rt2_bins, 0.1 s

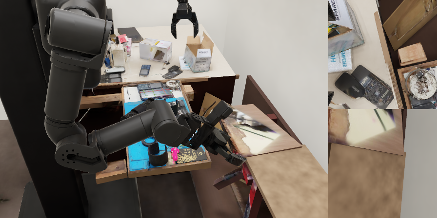R 470 -235 95, 79 11 -60, 14 -99 1, 108. L 427 489 197, 7 -4 -100, -97 25 -8, 88. Camera 102 -937 836, 12 79 -60, 99 -15 0

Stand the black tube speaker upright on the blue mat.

0 128 128 128 128 128 128 0 121 119 127 125 131 124 48
